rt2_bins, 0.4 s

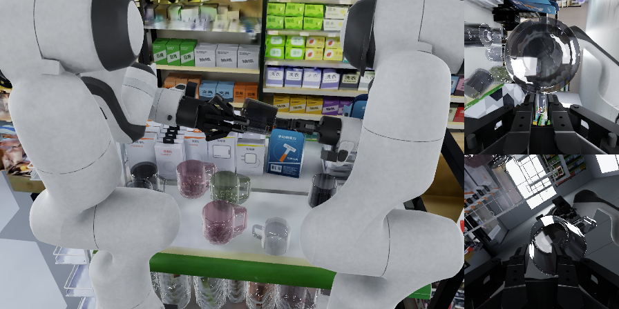R 445 -63 300, 1 99 12, -85 -6 53, 30. L 374 34 329, -1 -98 -20, 2 -20 98, 13. Camera -472 -45 838, 81 10 -58, 12 -99 0

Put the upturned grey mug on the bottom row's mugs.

0 105 129 117 90 148 149 166 120 144 119 165 173 134 255
